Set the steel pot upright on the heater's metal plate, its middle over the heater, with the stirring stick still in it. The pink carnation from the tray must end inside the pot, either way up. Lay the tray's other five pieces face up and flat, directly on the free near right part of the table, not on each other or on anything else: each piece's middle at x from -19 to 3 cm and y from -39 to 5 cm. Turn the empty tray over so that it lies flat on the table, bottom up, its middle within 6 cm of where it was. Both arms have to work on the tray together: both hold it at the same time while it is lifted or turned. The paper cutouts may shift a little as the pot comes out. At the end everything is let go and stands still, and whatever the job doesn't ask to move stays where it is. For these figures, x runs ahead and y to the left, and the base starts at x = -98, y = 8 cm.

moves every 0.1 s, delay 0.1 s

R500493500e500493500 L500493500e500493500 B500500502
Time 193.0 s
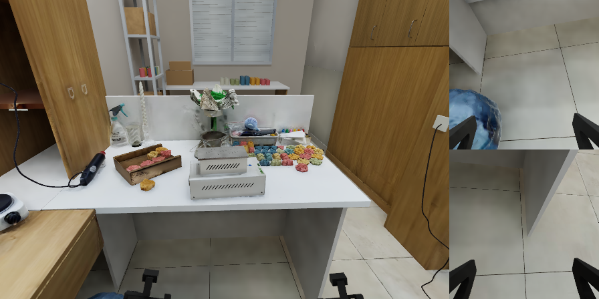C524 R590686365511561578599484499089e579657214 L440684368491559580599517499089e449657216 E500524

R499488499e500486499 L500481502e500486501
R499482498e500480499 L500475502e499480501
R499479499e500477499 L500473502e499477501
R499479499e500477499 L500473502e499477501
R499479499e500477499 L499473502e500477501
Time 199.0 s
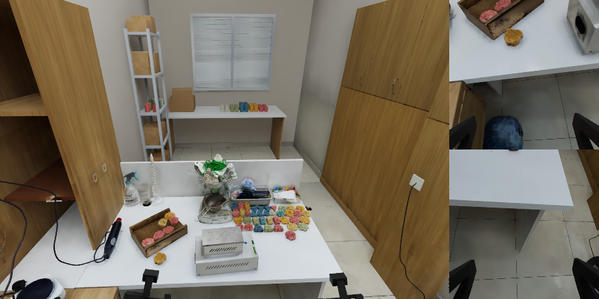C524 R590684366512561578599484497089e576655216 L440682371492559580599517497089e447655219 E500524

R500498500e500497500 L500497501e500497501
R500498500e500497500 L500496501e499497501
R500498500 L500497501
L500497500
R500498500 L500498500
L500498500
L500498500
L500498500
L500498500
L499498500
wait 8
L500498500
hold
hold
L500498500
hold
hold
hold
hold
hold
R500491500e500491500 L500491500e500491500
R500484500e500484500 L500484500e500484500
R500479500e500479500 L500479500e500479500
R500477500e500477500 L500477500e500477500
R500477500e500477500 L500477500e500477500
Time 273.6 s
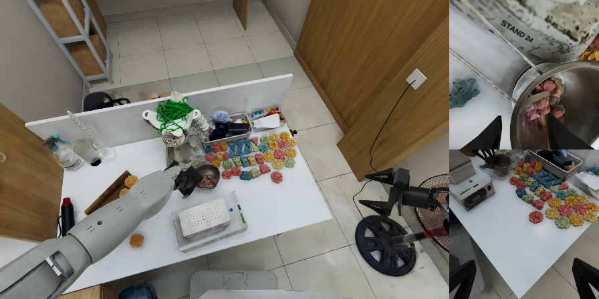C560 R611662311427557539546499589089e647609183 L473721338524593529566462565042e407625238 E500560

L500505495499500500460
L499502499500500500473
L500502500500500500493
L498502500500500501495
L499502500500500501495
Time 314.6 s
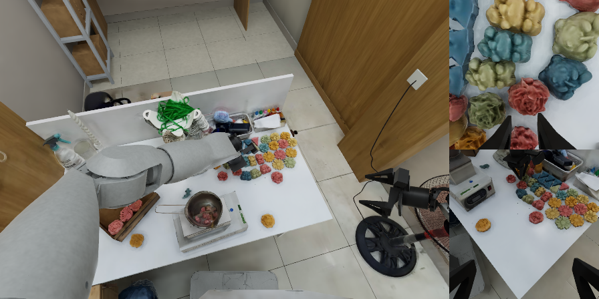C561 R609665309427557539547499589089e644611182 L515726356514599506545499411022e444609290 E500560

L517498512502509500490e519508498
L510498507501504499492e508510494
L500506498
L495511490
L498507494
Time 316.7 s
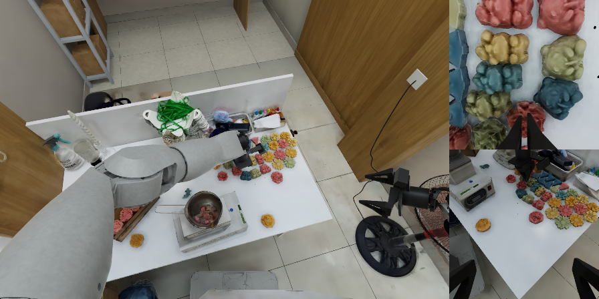C561 R609665309427557539547499589089e644611182 L521725359515599506534501406002e452610290 E500560

L509511503500500499500
L513513499e519518487
L507516497e518521484
L501522494499500500505
L497522491
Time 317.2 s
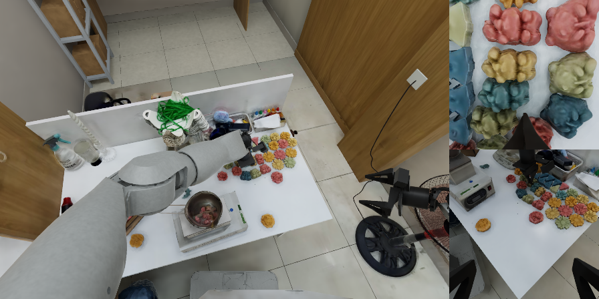C561 R609665309427557539547499589089e644611182 L524729361516598507535500406000e459614287 E500560

L495516498
L493508499e499510492
L490504498e490510492
L489505493
L485508490
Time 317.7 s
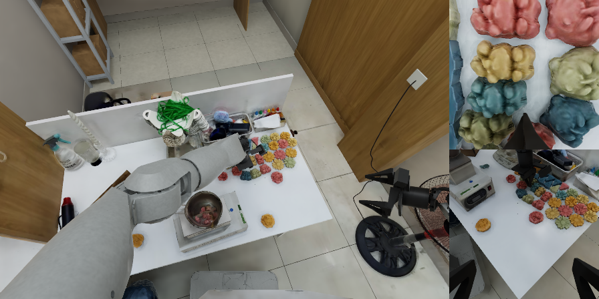C561 R609665309427557539547499589089e644611182 L522732360517598506534500406000e461617284 E500560

L487505492
L489503494
L490503495
L489504495
L494496496
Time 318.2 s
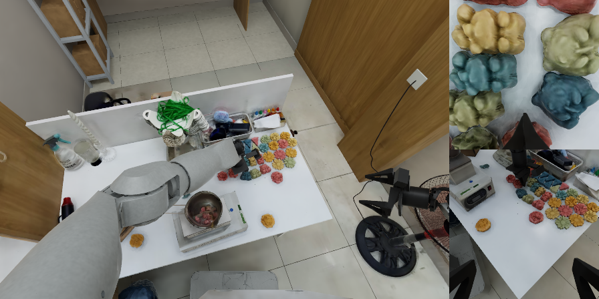C561 R609665309427557539547499589089e644611182 L517733356516599505534499406000e454618283 E500560

L498489498
L502481501
L504477504
L511482500502502500540e491499501
L516489494502504500540e498502499
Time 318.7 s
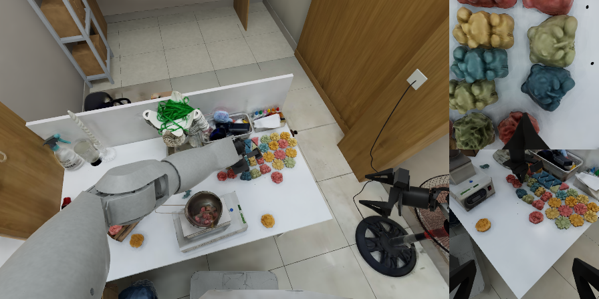C561 R609665309427557539547499589089e644611182 L518727354516599504534498406005e447617283 E500560

L517499488501505500540
L516505485500505500532
L509505491500503501519
L505502497500502500508
L502501500
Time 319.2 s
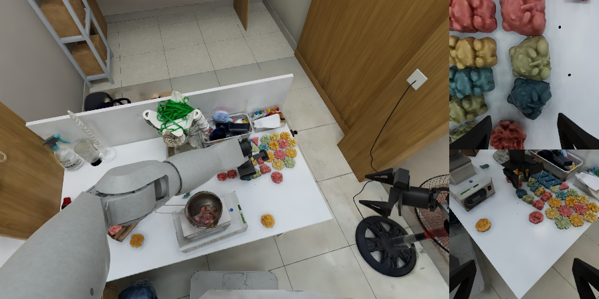C561 R609665309427557539547499589089e644611182 L524725351517599504529499404061e447617283 E500560

hold
L499502501
hold
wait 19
L501508499
L501514498
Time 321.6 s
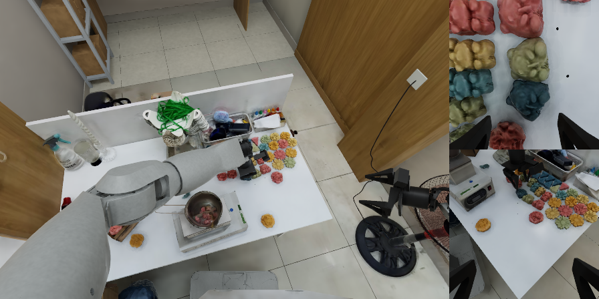C561 R609665309427557539547499589089e644611182 L525725351517598504528499404061e448617283 E500560

L502519497
L501522496
L501521496
L502518498
L502511498
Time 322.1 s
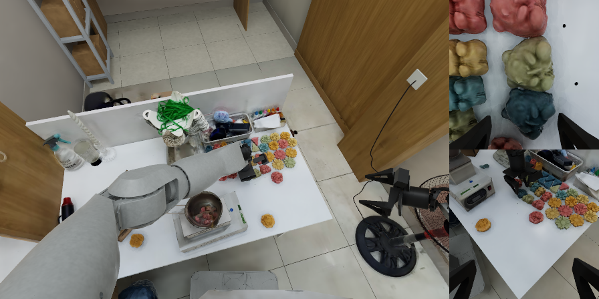C561 R609665309427557539547499589089e644611182 L525732351517598505528500404061e453619281 E500560

L502505498
L501503498500500500495
L500502499500499500495
L500502499500499500490
L500503499500500501490
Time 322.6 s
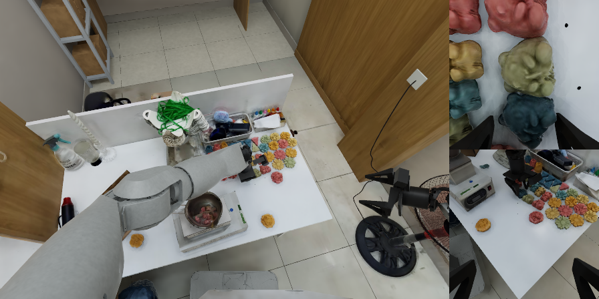C561 R609665309427557539547499589089e644611182 L525734350517598505528500404055e455620281 E500560

L500502500500500501490
L500501501500500500492
L501501500500500500495
L500501500500500500494
L500502500500500500505
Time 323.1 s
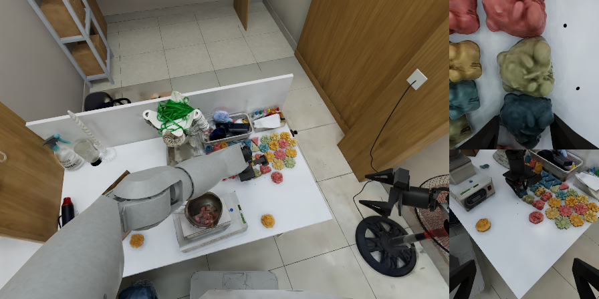C561 R609665309427557539547499589089e644611182 L525734350517598505528500404047e455620281 E500560

L499502501
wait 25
L496501500
L491501501
L490501502
L486502502
L489502502
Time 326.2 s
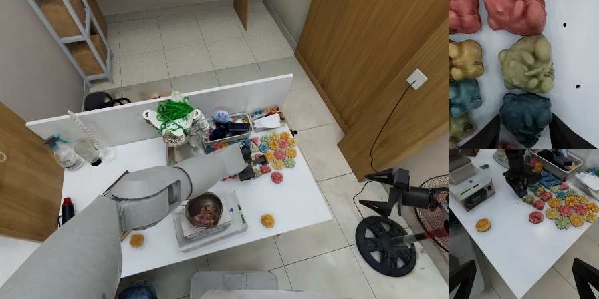C561 R609665309427557539547499589089e644611182 L524734351518598505528500404045e454620281 E500560

L492502501
L495503500
L496503499
L496503499
L496503499
L496503499
L496503499
L497503499
L498503499
L498503500
L498503500
L498503500500500500514
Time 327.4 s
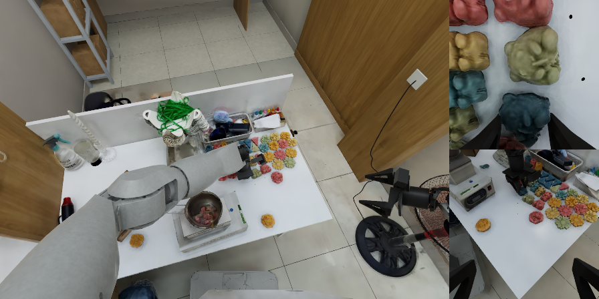C561 R609665309427557539547499589089e644611182 L523733351518598505528500404043e452619281 E500560

L498503499500500500512
L500502500500500500508
L505499501
L506498502
L507498501
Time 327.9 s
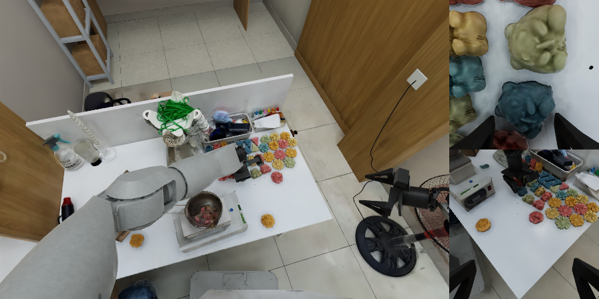C561 R609665309427557539547499589089e644611182 L520735350516599505529500404055e451620281 E500560

L505493501
L503488501
L501482503
L496481505
L495476505500496500500
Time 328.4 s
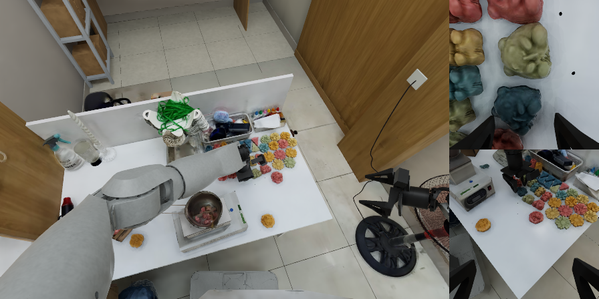C561 R609665309427557539547499589089e644611182 L522730350517599504527500404055e449619281 E500560

L497473503500493500500
L499464500501489499500
L498458497501487499500
L492455490500486498518
L486458484499485499518
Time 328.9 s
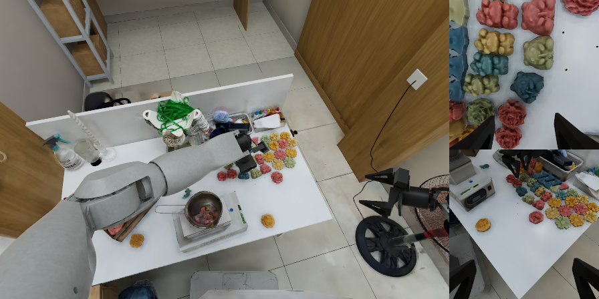C561 R609665309427557539547499589089e644611182 L522713352516598508541501409055e439617281 E500560

L476452480499482500510e446450524
L469436486502478500500e440447519
L456429478502474500500e429455502
L443431465500472500500e421464484
L426441454499473501500e412467470
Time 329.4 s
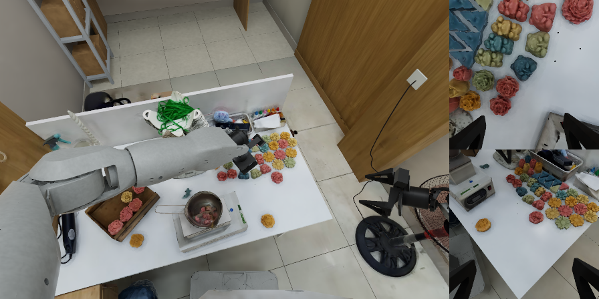C561 R609665309427557539547499588089e644611182 L517695346517598514561501421072e421604285 E500560

L414449450498475501500e409466459
L401459455498481501500e408461453
L392467459499487501500e408456447
L383475464500491501500e410454440
L376483466500493501500e413453433
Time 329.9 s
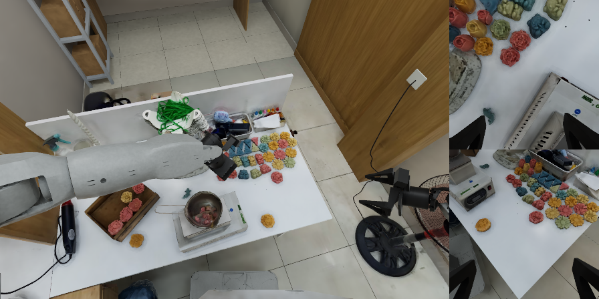C560 R611662311427557539546499589089e647609183 L499681336514598516575499434072e401593278 E500560

L371494468499495501500e419455429
L367503471499496501500e426457426
L366518478497498503500e440464434
L367531483495500505500e454473445
L374547489493502508500e470485460
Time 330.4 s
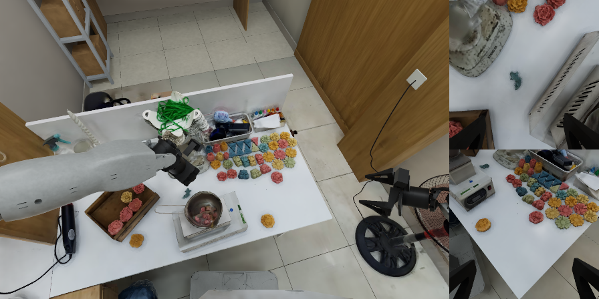C560 R611662311427557539546499589089e647609183 L464680329514598515577499436072e380582261 E500560

L386557497492502509500e487498477
L411556504493501509500
L442549507494502505500
L464539508495503502500
L468530513498503503500e512521505
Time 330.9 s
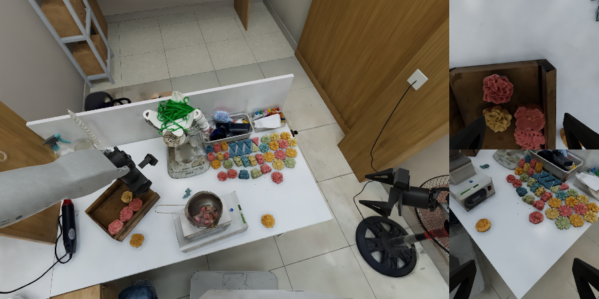C561 R609665309427557539547499588089e644611182 L417707326503600502574499433072e373583253 E500560

L476519512499501502500e509520499
L481518504498500502500
L490517491497500501500
L499509493
L502502501
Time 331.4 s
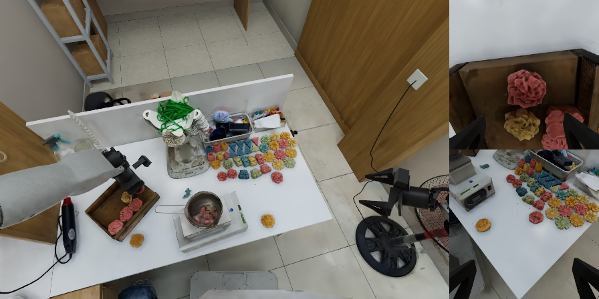C561 R609665309427557539547499589089e644611182 L407715329499600499573500432072e377588255 E500560

L502500503
L502500502
L501501502
L501501502
hold
hold
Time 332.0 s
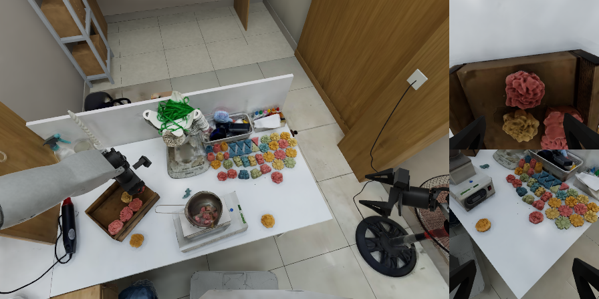C561 R609665309427557539547499589089e644611182 L408715330500600499573500431072e377589255 E500560

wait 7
L502505501
L504508503
L504514502
L501519500
L499523497e510520497
L499525496e511522496
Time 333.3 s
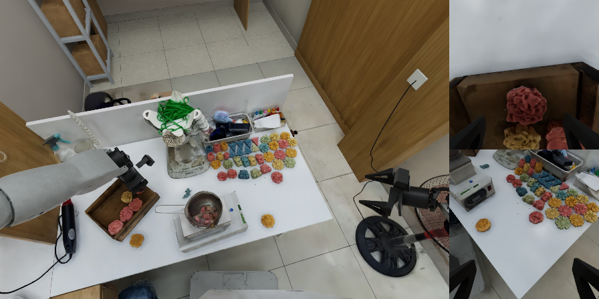C561 R609665309427557539547499589089e644611182 L410718333500600501572500431072e379591257 E500560

L499525492
L500523489
L500514495
L498508500
L498505500500500501495
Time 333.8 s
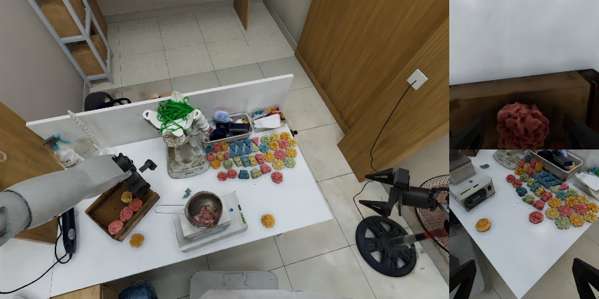C561 R609665309427557539547499589089e644611182 L410726331500600500573500431072e383597256 E500560

L497504499500500501495
L498503498499500501490
L498503498500500500490
L498503499500500500490
L497503498500500501490
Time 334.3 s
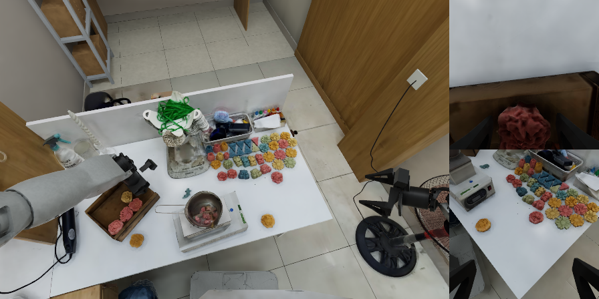C561 R609665309427557539547499589089e644611182 L410726332501600500572500431056e384598257 E500560

L498502499500500501490
L498502499500500500490
L499502499499500500490
L499502499500500500490
L499502500500500500490
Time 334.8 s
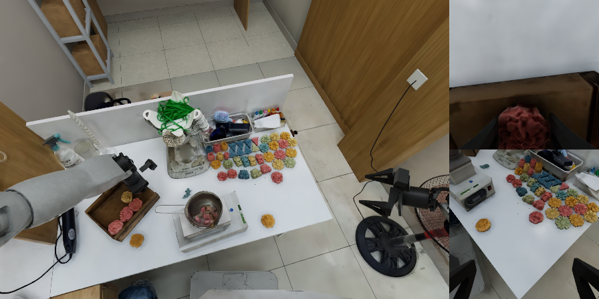C561 R609665309427557539547499589089e644611182 L410726332501600500572500431044e384598257 E500560

L499502500500500500495
L500502500500500500495
L499502500500500500495
L499502500500500500505
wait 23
L501496501
L501489503
L502482504
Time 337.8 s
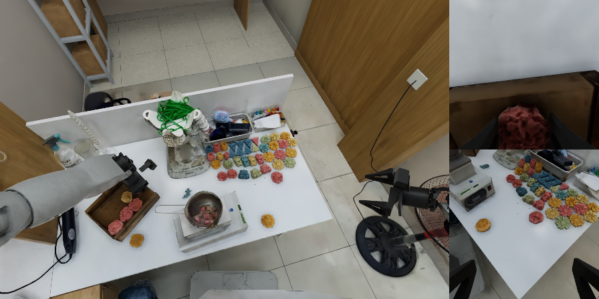C561 R609665309427557539547499589089e644611182 L410726332500600500572499431044e383597256 E500560

L501476507
L502464507
L503453507
L518444499504500497500
L530441491507500494500
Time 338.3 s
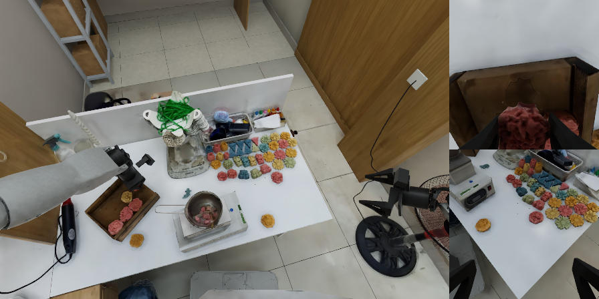C561 R609665309427557539547499589089e644611182 L411711332500600500572500431044e377590253 E500560

L543445478508501491500
L546452470508502490500
L548456466507502490500
L549454467508502490500
L551457471509502490500
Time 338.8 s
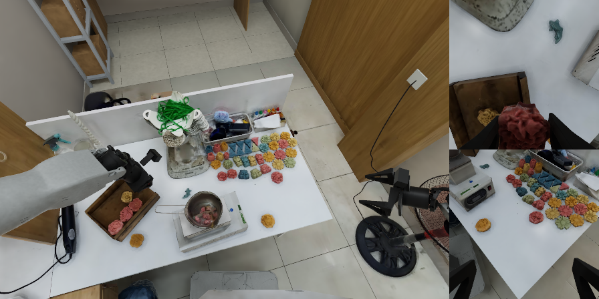C561 R609665309427557539547499589089e644611182 L432685322514598515571500429044e366580241 E500560

L552462472509501490500
L550476471503501496500
L550485470497501500500
L554492473496501502500
L558495476497502501500
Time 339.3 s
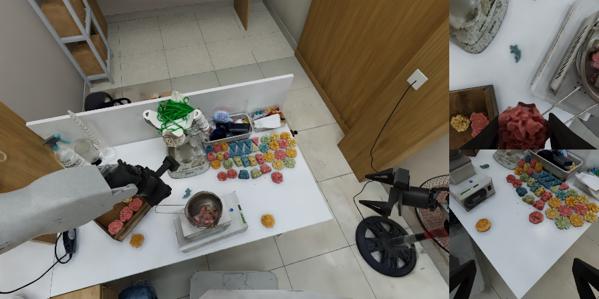C561 R609665309427557539547499589089e644611182 L454672310519596522571502429044e365578236 E500560

L557499473496502501500
L557499472496502501500e522527526
L549504477496502501500e521522527
L542505485
L526511498
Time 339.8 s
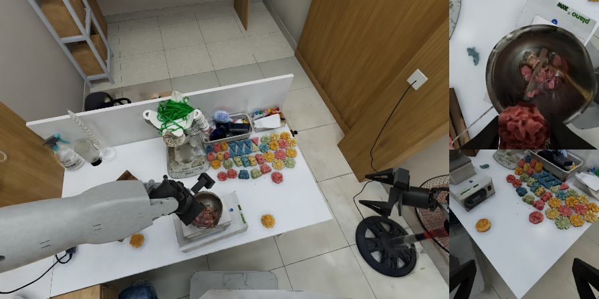C561 R609665309427557539547499589089e644611182 L477674296516598514570499428044e373590245 E500560

L515520497e510506516
L504527498e507501515
L501525503
L503516512
L504516506
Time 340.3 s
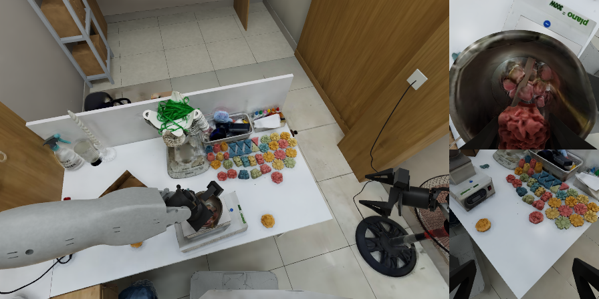C561 R609665309427557539547499589089e644611182 L481684294516598514569499428044e377594250 E500560

L504515500
L503515499
L503508499
L503502500
L503499500
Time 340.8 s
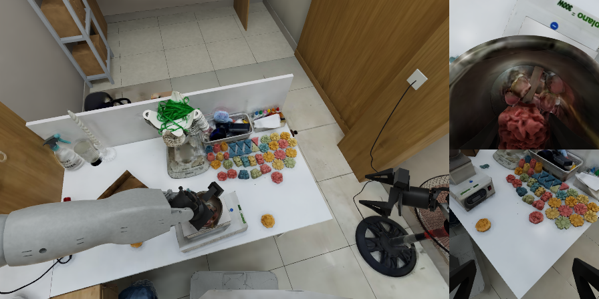C561 R609665309427557539547499589089e644611182 L482690296516598516570500428044e380596251 E500560

L503499500
L503499500
L502500500
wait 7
L501501500500500501514
L500501501500500501512
L500502500500500500508
L499502500
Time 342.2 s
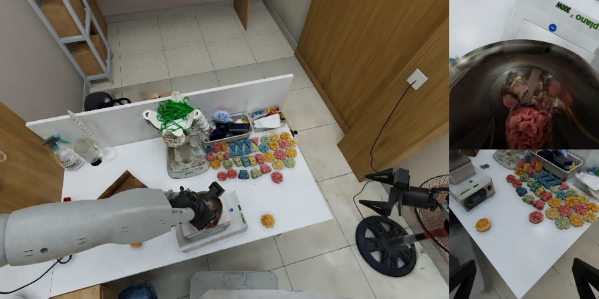C561 R609665309427557539547499589089e644611182 L482690296516597516569500428055e380596252 E500560

L499502500
hold
L499496501
L499490502
L500485503
L499482505
L499475504
